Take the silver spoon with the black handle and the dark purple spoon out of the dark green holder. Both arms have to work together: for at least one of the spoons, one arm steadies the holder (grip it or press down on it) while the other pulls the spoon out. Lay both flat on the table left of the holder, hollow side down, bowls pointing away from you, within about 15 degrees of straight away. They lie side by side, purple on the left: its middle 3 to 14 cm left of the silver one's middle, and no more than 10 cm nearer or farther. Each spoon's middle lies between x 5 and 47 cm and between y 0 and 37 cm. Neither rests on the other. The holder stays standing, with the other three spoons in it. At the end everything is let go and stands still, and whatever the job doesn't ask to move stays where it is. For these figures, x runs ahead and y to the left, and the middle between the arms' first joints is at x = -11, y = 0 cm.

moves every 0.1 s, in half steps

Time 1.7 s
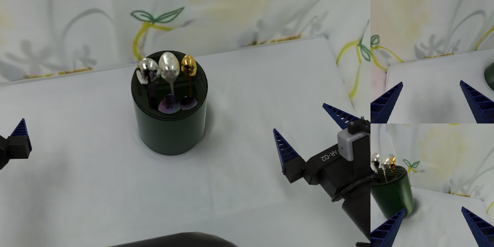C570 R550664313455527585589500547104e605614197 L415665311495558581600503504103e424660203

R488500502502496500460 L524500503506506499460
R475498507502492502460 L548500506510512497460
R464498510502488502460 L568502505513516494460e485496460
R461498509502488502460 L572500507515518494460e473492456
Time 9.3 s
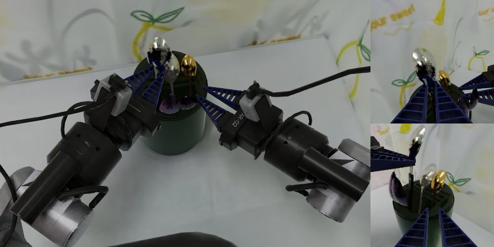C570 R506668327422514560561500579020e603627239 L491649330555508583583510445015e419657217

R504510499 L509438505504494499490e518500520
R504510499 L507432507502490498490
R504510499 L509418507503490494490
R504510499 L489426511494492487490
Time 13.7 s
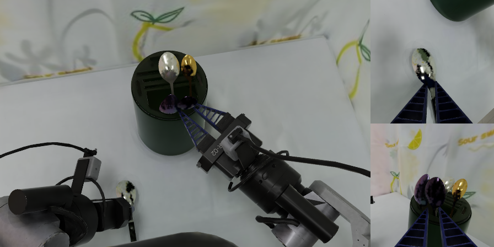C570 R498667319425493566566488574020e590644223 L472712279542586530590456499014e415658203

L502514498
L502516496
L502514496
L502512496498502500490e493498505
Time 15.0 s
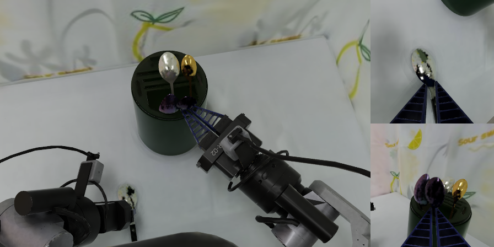C570 R498667319425493566566488574008e590644223 L472717278542586528590456499019e414658203

R500500500500500500493
R500500500500500500494
R500500500500500500494
hold
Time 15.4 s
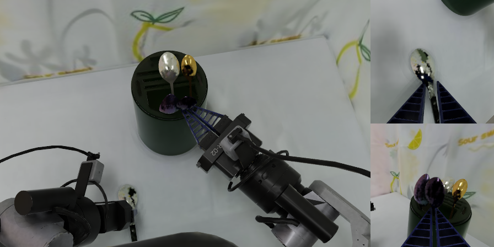C570 R498667319425493566566488574008e590644223 L473717278542586528590456499021e414658203

hold
L496490498
L491480495
L489468494
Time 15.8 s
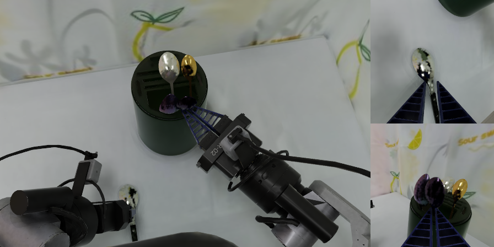C570 R498667319425493566566488574008e590644223 L471714278542586528590456499021e413657203

L489466493
L491468495
L493480495
L496484498
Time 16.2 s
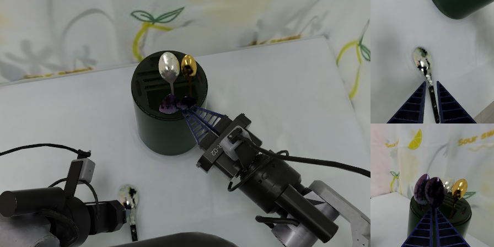C570 R498667319425493566566488574008e590644223 L470708277542586528590456499021e412657203

L498484498
L500484500
L500486502
L500486502
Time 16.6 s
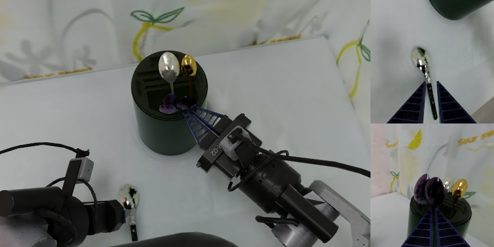C570 R498667319425493566566488574008e590644223 L470705277542586528590456499021e411657204

L498486502
L498486500
L498492500
hold
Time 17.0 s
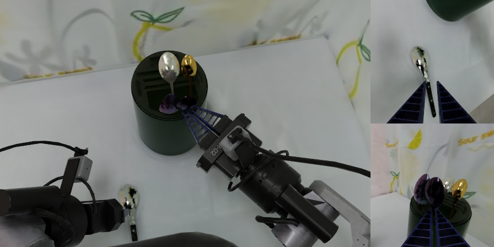C570 R498667319425493566566488574008e590644223 L470704277542586528590456499021e411656204

hold
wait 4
R502496502494500497494 L482496518501492504500
R505492505490502497494 L463492536503484506500
R507488505488502496494 L453490548503480506500
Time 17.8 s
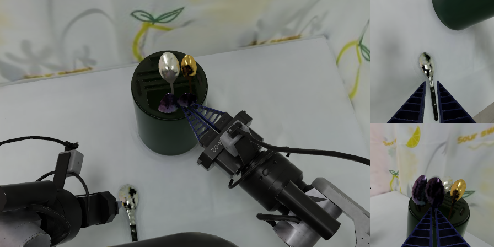C570 R499666320426497567567490574008e592642224 L465702281538587532591459505021e411656206

R506488503488500498494 L449492550503478508500
R504486502490500499494 L447490550503476508500
R503482504488502498494 L449490548503478506500
R501478506488502498494 L447490550503478508500
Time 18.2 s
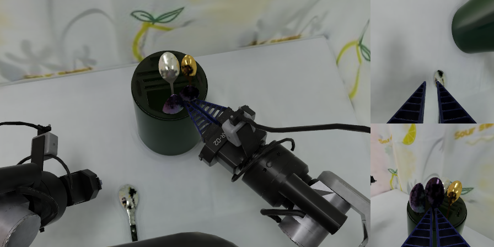C570 R499663321427504568568495574008e595640225 L454700291527588539591464520021e410656210

R501478506488500496494 L447490550503476508500
R501484504492500499494 L470494532501486504500
R499474508490500499494 L468496530501486504500
R498468512482502496494 L456494541503480506500
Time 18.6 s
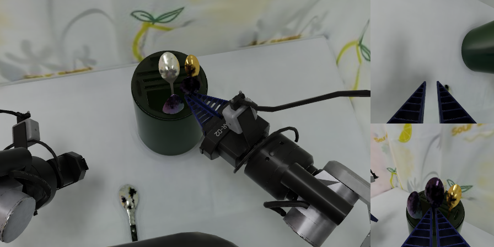C570 R500660323427513568568501573008e597636229 L445699299517588544589467531021e410655214

R498460512484502496494 L456492545503480506500
R494448515482502498494 L461492539501482506500
R491438523476502497494 L459492539501482506500e492490529
R489434521482502498494 L465494534501486504500e491490523
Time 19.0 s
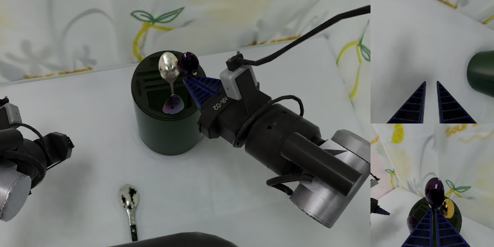C570 R499650327429525566570510571008e600630239 L437697308508588547586470542021e410654220

R485436520486504496494 L468496530501488506500
R477436521484504498494 L468496528501486504500
R473426523486504500494 L470496528501486504500
R484454514494502499494 L482498516502492502500
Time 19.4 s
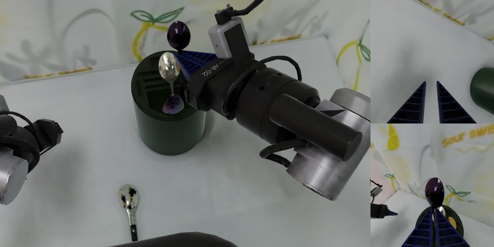C570 R495638331432533565572517567008e597626253 L431695313500588548582473549021e410652224

R467464502496502499494 L486498514502494502500
R450470494490506497494 L479498520501490504500
R437456490492504499494 L477496523501490504500
R437480476488500498494 L481496522500492502500e494490517
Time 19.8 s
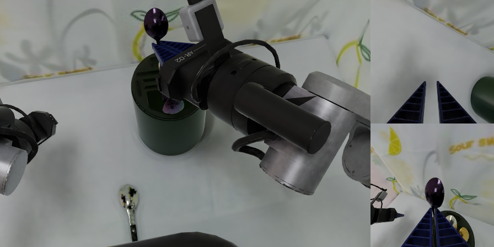C570 R486632330435539565575520563008e588627265 L427695317496587549580474554021e410651226

R438504462486500496494 L479498520500490502500e492490517
R439514456484500496494 L480498518501492504500
R461506471492498497494 L489500509
R472518470490496497494 L491500509500496502500
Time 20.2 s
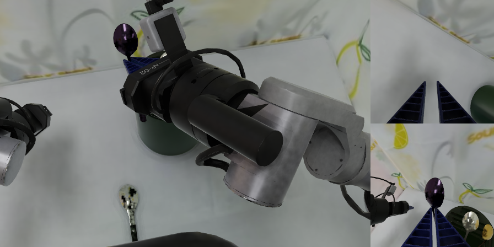C570 R477634323436546562576524561008e577628273 L423694320492587549578475558021e409650229

R471536458482498496494 L486500512500494502500
R462544449478496495494 L484500514502494502500
R476526469486498496494 L491500509
R482530467484498496494 L493500507500496502500
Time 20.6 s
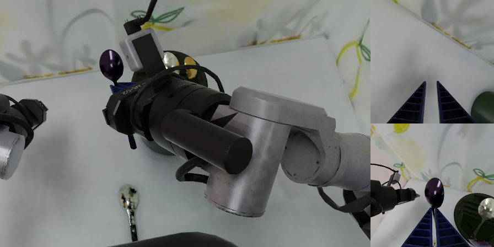C570 R471641315437555555576529559008e571630275 L421694322489586549576475560021e409649230

R479544457480498497494 L491498511500494502500
R476552451476496497494 L488500513500494502500
R488536468484498496494 L493502507
R490536470484498496494 L493500505
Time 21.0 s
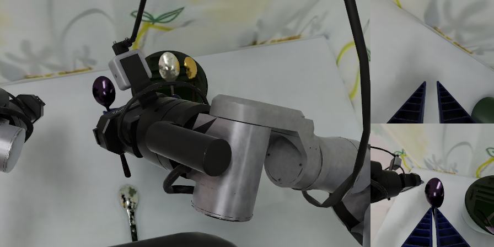C570 R467649308437563546575534556008e567632275 L419693324486586549574476563021e410648232

R483546459480498495494 L493500507500496500500
R482556449474498495494 L491500511502494502500
R490538466484498496494 L493500507
R492538471484500496494 L498500504e491492505
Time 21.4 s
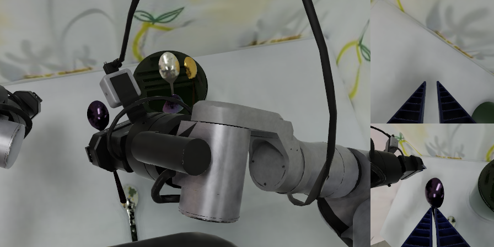C570 R464657300439570537576539552008e563635274 L417693326484586549572476565021e410648233

R487550460478500495494 L495500505500498500500e491492507
R484560450474498495494 L491500507
R492540469482498496494 L495502505
R492540469482500496494 L495502505500498502500
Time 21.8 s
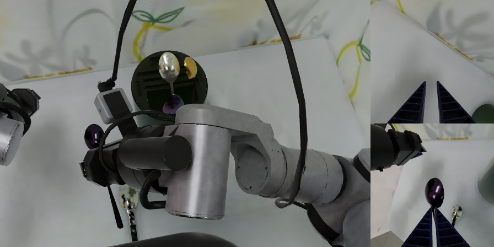C570 R462666293440576526576544547008e560638272 L416692327484586549572476566021e409647234

R487550460478500495494 L493500505
R486562450474500495494 L495500505500496502500
R494540471484500496494 L498502504
R492540471485500494494 L498502502
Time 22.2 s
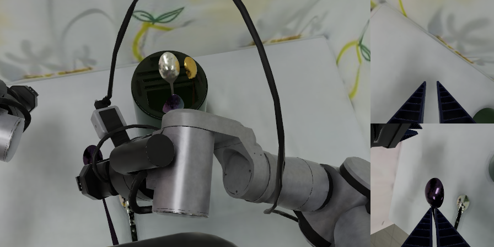C570 R459675286443581516578547541008e557642270 L415692328482585549571477567021e409646235

R485552462479500493494 L496502501
R484562454475500493494 L495502505500498500500
R492540471484500496494 L496500503
R491540473485500494494
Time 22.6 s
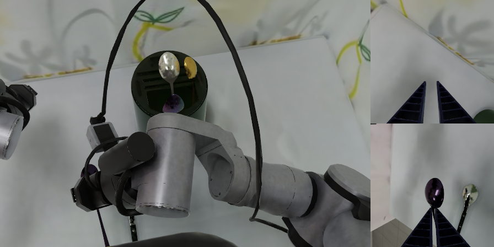C570 R457684279447584505580549535008e552644267 L414692328481585549570477568021e409646235

R484552466479502489494
R481564457475502489494
R489540474485502492494
R491542479487502492494
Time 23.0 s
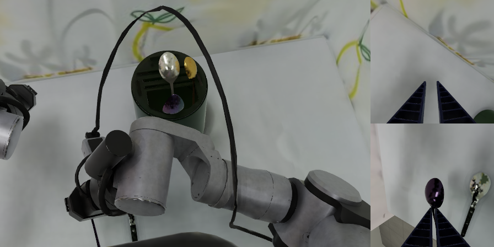C570 R454694273452588494583548528008e546646266 L414692328481585549570477568021e409646235

R484554472481500488494e469496506
R480564465480500485494e461492509
R488540482489502491494
R492538485491502493494
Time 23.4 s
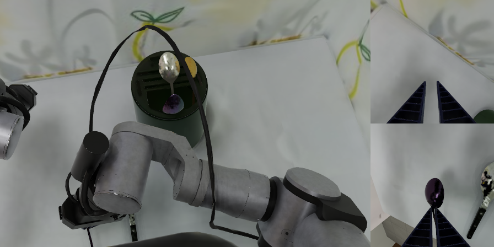C570 R450704268459590485587544523008e540645267 L414692328481585549570477568021e409646235

R490544487489500493494
R490546485489500491494e475488509
R493536491493502493494e480486514
R495530493495500493494
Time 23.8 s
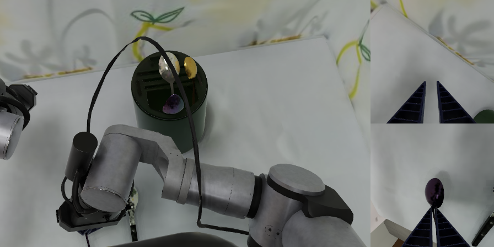C570 R448712266463591480589541520008e535644268 L414692328481585549570477568021e409646235

R499516494 Le492494503
R498512498 Le490494503
R500516498e500490512
R499516496e500488514
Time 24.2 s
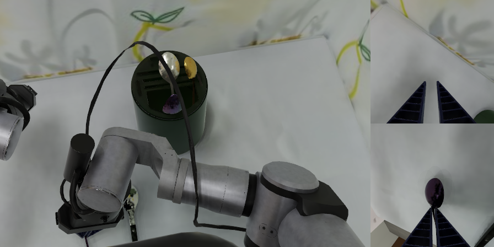C570 R448714265464591478589540520008e534643268 L414692328481585549570477568021e408646235

R502516500
R500514498
R500514498498500498494
R501514496e495490509
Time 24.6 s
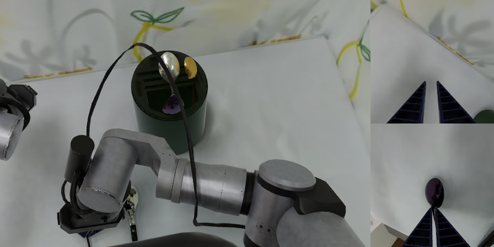C570 R447717265465591478590540519008e533642269 L414692328481585549570477568021e408645236

R500510498e498488514
R504506502
hold
hold
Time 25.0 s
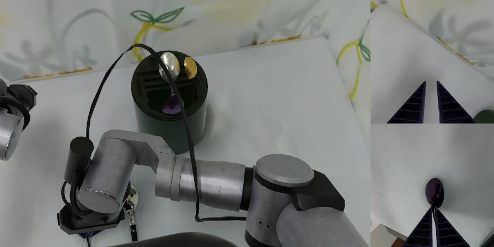C570 R448718265465591478590539520008e533641270 L414692328481585549570477568021e408645236

hold
R500500500498502500514
R500500500498500500513
R500500500500500500510
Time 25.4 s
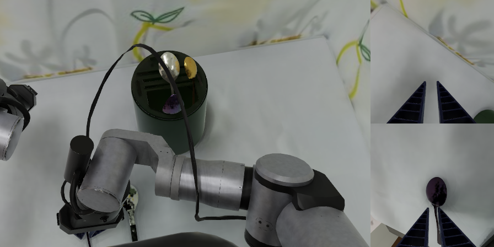C570 R447718265465591477590540519018e533641270 L414692328481585549570477568021e408645236

hold
hold
hold
R508486503
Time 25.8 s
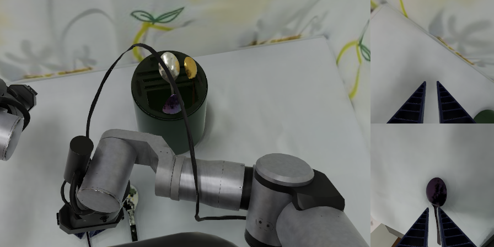C570 R448717265465591478590539519019e533640271 L414692328481585549570477568021e408645236

R515468508
R507430507
R501402506
R494402503
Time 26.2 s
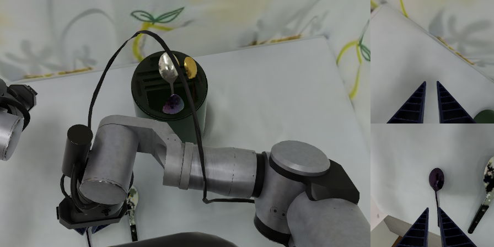C570 R451704266466591477591538518019e537637275 L414692328481585549570477568021e408645236

R494416503
R494450501e501474520
R494480501e500484512
R498496500
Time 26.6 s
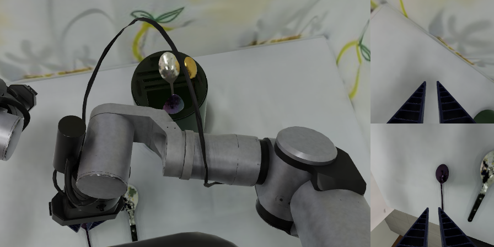C570 R450696267466591478590539519019e537633278 L414692328481585549570477568021e408645236

R496496498
R496496499
R496496499
R496496499
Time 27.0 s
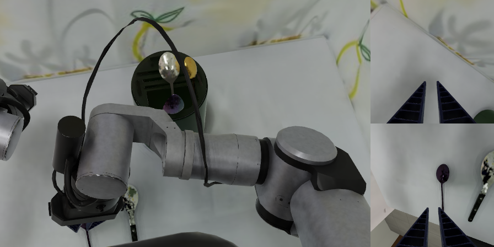C570 R450696267465591478590539519019e537633278 L414692328481585549570477568021e408645236

hold
hold
hold
hold
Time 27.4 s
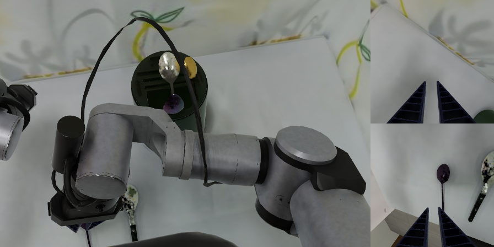C570 R450696267465591478590539519019e537633278 L414692328481585549570477568021e408645236

hold
hold
hold
hold
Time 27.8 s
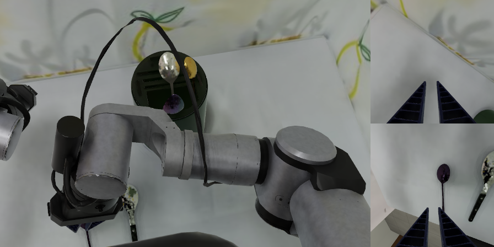C570 R450696267465591478590539519019e537633278 L414692328481585549570477568021e408645236

done
